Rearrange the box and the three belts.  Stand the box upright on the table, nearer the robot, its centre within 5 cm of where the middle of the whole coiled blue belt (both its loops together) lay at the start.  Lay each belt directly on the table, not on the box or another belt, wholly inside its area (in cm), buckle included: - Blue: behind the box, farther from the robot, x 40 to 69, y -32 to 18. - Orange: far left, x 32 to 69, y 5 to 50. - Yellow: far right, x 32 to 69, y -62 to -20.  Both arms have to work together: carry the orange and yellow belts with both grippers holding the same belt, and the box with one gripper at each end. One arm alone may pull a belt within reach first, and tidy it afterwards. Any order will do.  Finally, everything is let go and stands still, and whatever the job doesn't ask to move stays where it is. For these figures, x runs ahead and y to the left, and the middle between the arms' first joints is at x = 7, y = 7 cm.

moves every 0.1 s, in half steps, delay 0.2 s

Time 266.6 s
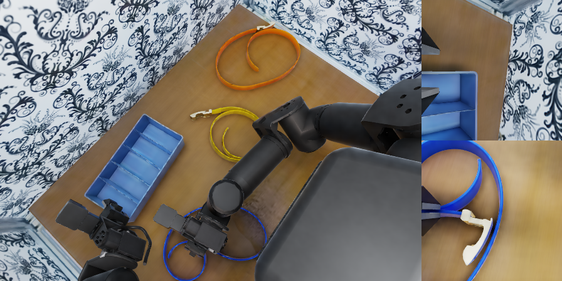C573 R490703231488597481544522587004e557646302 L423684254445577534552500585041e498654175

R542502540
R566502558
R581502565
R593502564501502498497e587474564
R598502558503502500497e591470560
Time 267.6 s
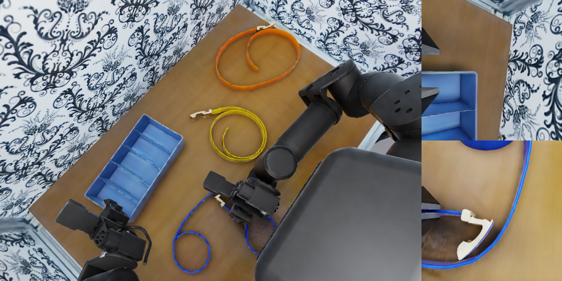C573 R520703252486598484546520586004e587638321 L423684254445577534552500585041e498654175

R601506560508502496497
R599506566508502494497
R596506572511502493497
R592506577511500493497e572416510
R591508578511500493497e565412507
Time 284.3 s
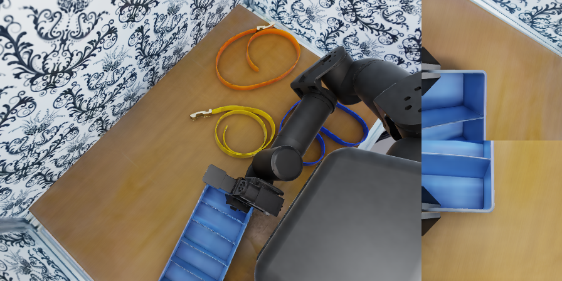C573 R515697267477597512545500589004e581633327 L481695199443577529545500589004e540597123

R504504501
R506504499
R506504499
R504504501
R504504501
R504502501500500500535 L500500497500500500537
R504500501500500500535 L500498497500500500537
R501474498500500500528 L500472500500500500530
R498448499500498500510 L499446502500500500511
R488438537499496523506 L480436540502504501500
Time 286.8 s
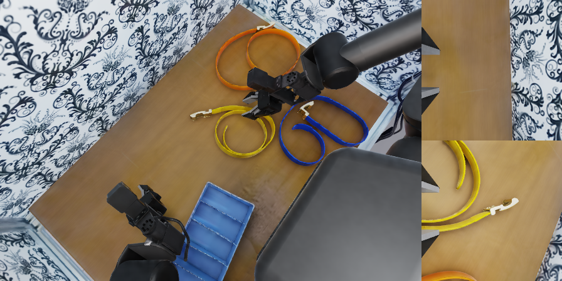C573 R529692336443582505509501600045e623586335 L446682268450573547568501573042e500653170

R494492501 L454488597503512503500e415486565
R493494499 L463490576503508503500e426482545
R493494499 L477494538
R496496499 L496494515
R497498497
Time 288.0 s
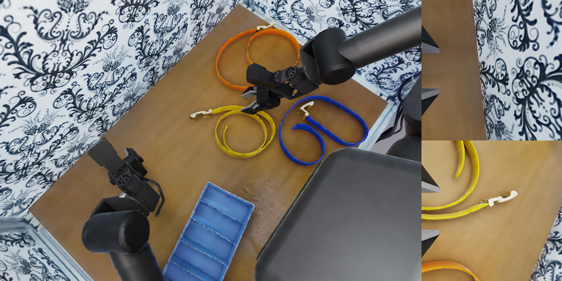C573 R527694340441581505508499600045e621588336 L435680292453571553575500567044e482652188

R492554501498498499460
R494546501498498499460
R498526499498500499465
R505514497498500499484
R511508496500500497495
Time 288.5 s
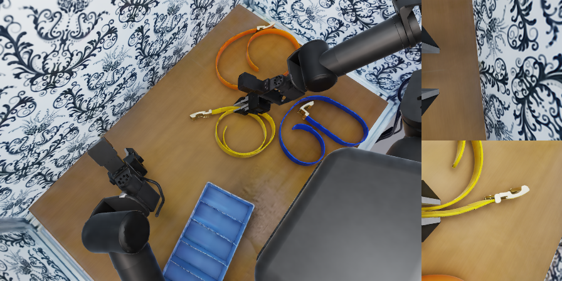C573 R523705341441581504506499600011e614596339 L435680292453571553575500567044e482652188

R511508496500500497495
R511508496500500497495
R510508498
R516504477500514497495
R522500458500526497495
R529498433496532499495
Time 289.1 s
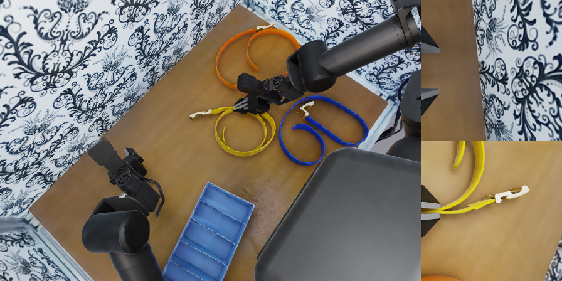C573 R523706341441580506508498600006e614597339 L435680292453571553575500567044e482652188

R529498428496536499495
R533500426496538499495
R536502426496538499495
R543504432496540499495
R548504436496542499495
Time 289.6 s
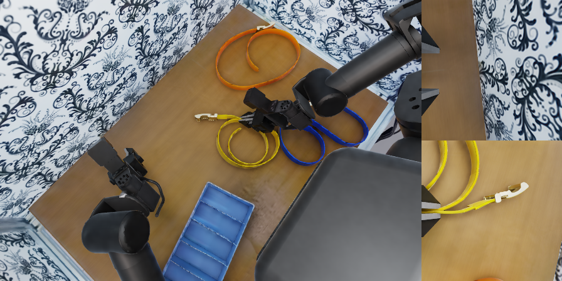C573 R529704328446580525539498592006e616599337 L435680292453571553575500567044e482652188

R553508442496542499495
R557512446496540499495e512544473
R554514454497536497495e514542470
R549512460497532497495
R529508475497518500495
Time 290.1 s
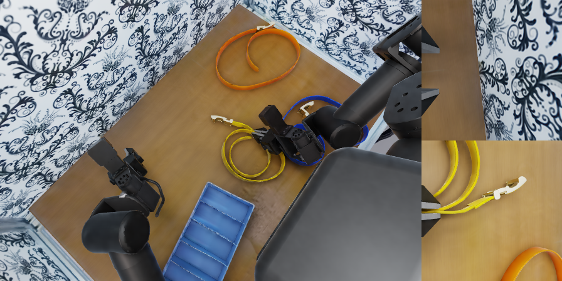C573 R539704317456580541567499574006e617607333 L435680292453571553575500567044e482652188

R513506490
R507504498
R505504497
R505504497
R505504497
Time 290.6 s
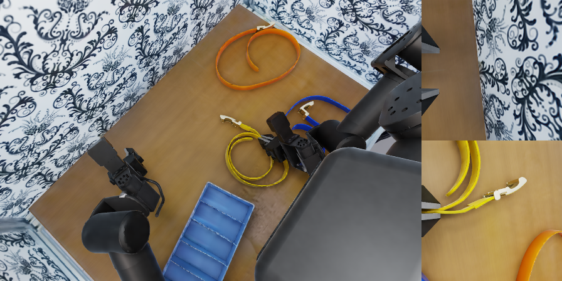C573 R544705313462581546577500564006e618612330 L435680292453571553575500567044e482652188

R507502498
R504502498
R504502498
R504502498
R503502500
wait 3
R503498500500500500523
R503496500500500500523
R499472502500500500519
R493450502502500501506
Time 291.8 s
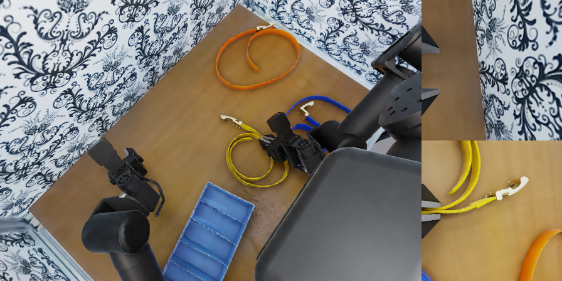C573 R545706312463581546577499563015e618611330 L435680292453571553575500567044e482652188

R477430528502494504500
R464420553502486504500
R448436592505480507508
R438458607505478509508
R437472620506476508510
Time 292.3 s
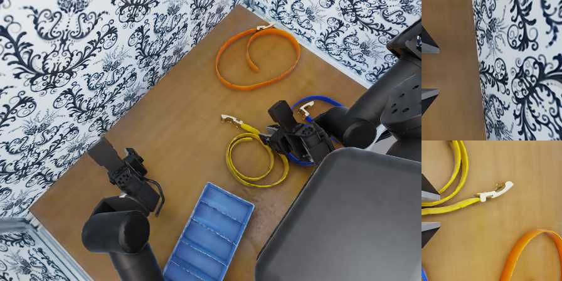C573 R544695317462583541573499569028e621600333 L435680292453571553575500567044e482652188

R439476621508476506506
R438476625508478506508
R436478621508478506505
R437484620508484506505
R438490612506490505500
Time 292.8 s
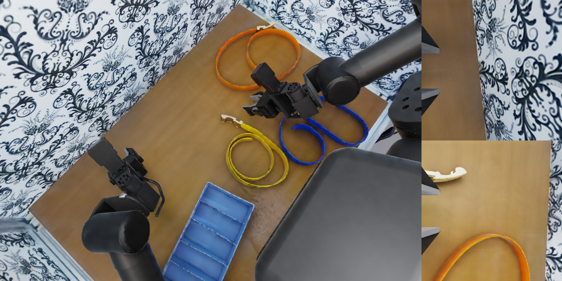C573 R533692340452582533558501581039e622589335 L435680292453571553575500567044e482652188

R447494589505494504500
R455494570505498504500
R472494537
R483490517e498512499
R488490505e504508495
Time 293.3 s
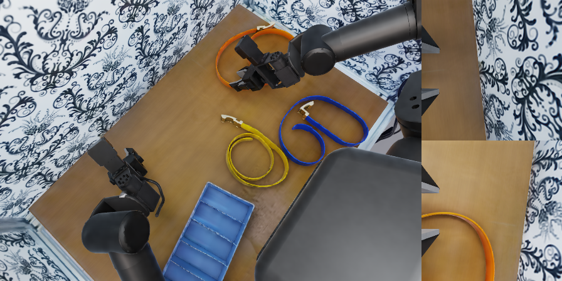C573 R522692363449580531551499586044e616593338 L435680292453571553575500567044e482652188

R493494502
R494496501
R490494502
R492494504
R495494503
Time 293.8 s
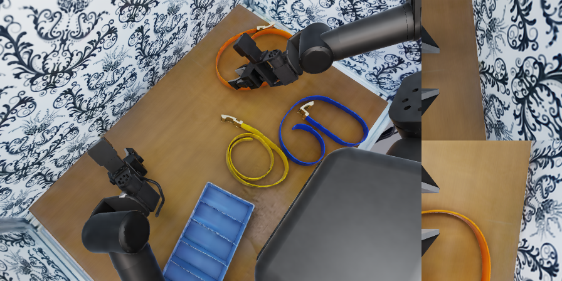C573 R521692364448580531551499586044e616594338 L435680292453571553575500567044e482652188

hold
hold
hold
R496524502
R492550506
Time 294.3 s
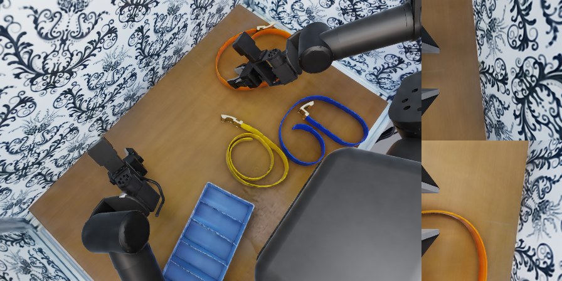C573 R520691365448579532550499586044e616595338 L435680292453571553575500567044e482652188

R493562502
R496560502
R496550502498500499460
R497544500498500499460
R500526500500500500467
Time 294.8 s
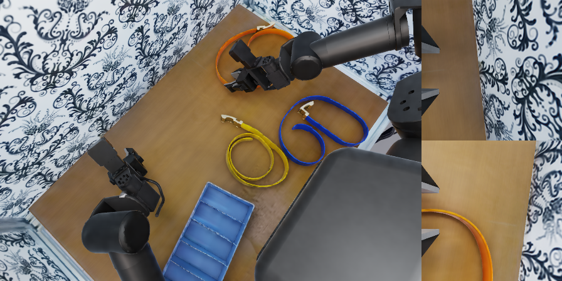C573 R518702366447579532550499586038e612602338 L435680292453571553575500567044e482652188

R501512498500500500486
R503506497
R503506497
R503506497
R504506495
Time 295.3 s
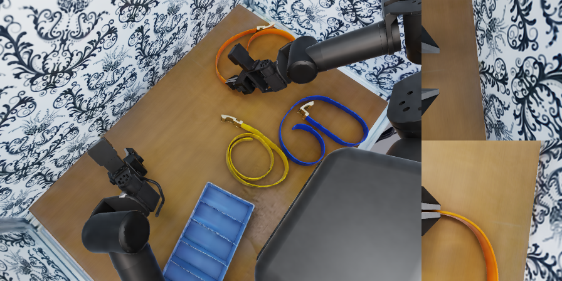C573 R517705367447578532550499586003e609606338 L435680292453571553575500567044e482652188

R478500498498502499498
R456496500
R421492502497506500497
R406488507500508500497
R393488500502508501497
R393488494500510503498e430556491
R397492477500512503498e429558483
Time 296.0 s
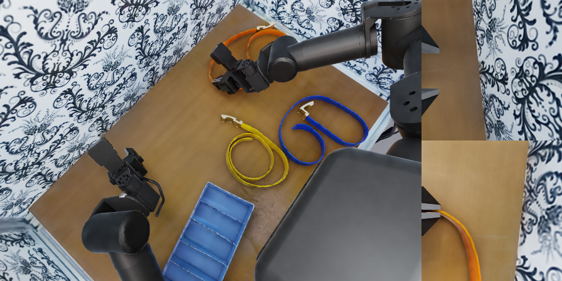C573 R505705367449580533554499584003e602611339 L435680292453571553575500567044e482652188

R404496462500516503498
R415502440499516502498
R418496432499516502498
R426494426499518502498
R430494421499518502498
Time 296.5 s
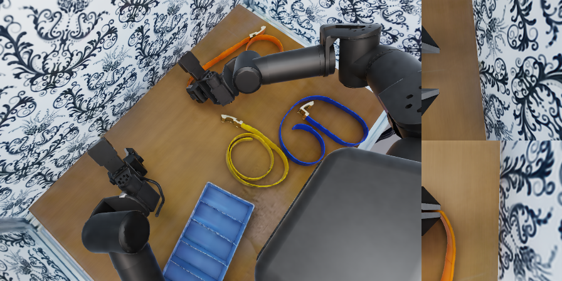C573 R480705359454579541565498576003e583625334 L435680292453571553575500567044e482652188

R434502417499518502498e439554442
R437510416499518502498e437556432
R449514427496516502498
R459512440497512500498
R479508469498506499498
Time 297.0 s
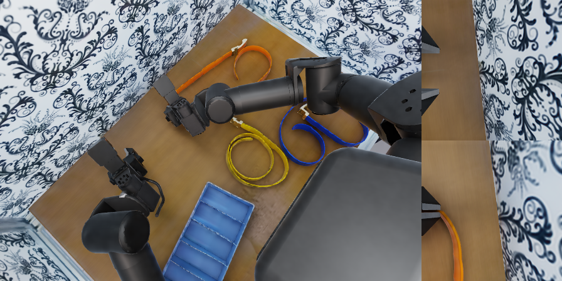C573 R464705340461578548577499564003e568636322 L435680292453571553575500567044e482652188

R492504485
hold
hold
hold
hold
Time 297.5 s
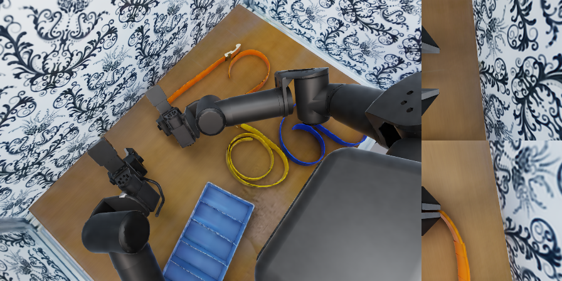C573 R460705335463579549579500561003e562639318 L435680292453571553575500567044e482652188

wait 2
R501500498500500500540
R501498498500500500540
R501474498500500500534
R500452500500500500515 Le482494493
R520428517502502501505 Le479492491
R543416533502504501500 L498504499
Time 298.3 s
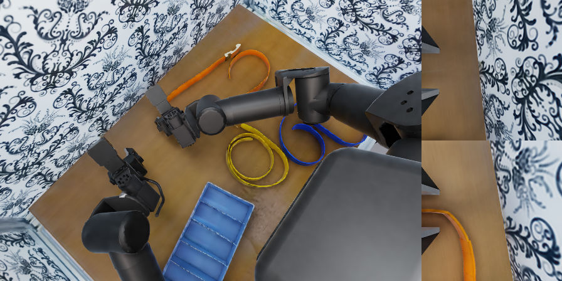C573 R460703334464579549579499561041e564638319 L435679292453570553575500567044e482652188

R574442548502508501500
R595474555500510503500e594492518
R608496558500510500500e603492510
R608498558500510500500 Le482492493
R608496558500510500500 Le481492492
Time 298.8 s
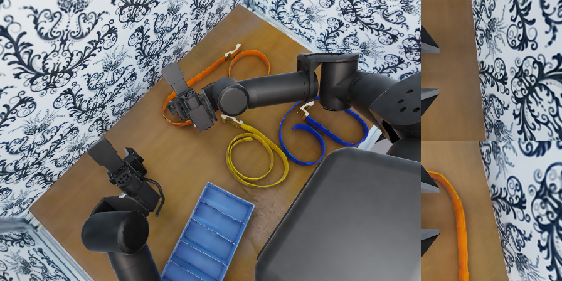C573 R476690344466579551583500556044e579634325 L435680292453570553575500566044e480651187

R608496558500510500500
R608496558500510500500
R608496558501510498500
R609496559501510498500e582450501 L515502523498504499500
R608496558501510498500e577446499 L528506544497508497500
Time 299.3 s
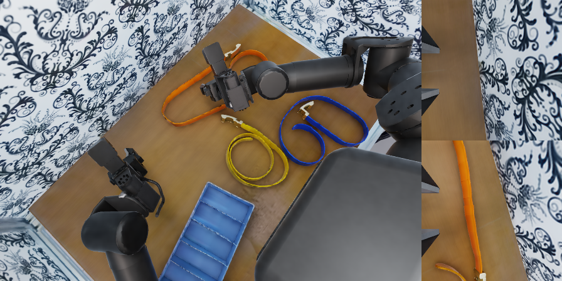C573 R500690357469579553587500549044e600626329 L435680292453571553575500567044e478651186

R611498558500512500500 L550508578494512495500
R609498557500512500500 L559512595492514494500
R611500558500510497500 L568512609492516494500e488480596
R609500557501508496500 L565514606491514495500e485472594
R609504557503506497500 L565520603493514496500
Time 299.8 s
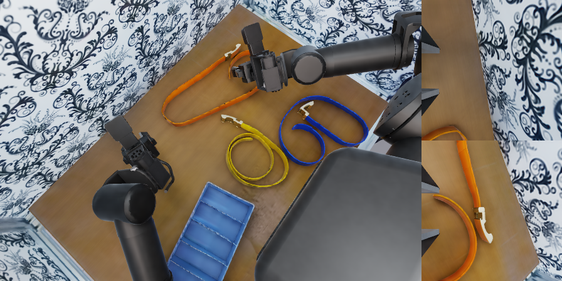C573 R526689372474579556591501541044e618610331 L443682305459574553579500561044e478650199

R607512552 L568526600494512495500
R589514540 L552534572496506499500
R572514529 L539536550e494478539
R538508511 L517526520e486486514
R516504503 L500510503
